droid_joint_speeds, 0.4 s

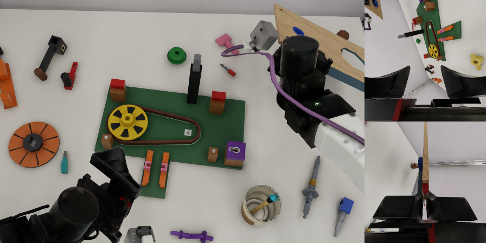R joints 19 90 68 -4 37 -59, 454 -288 238, 87 -33 -36, 23 -38 90, 6. L joints -58 46 38 -26 -16 78, 214 118 193, 65 -53 -55, -45 31 -84, 91. Camera -12 22 863, 44 -4 -90, -1 -100 4

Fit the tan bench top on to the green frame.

[0.11, -0.16, 0.63, -0.75, -0.54, 0.38, 1.00, 0.08, -0.24, 0.35, -0.10, 0.49, -0.05, 0.04]
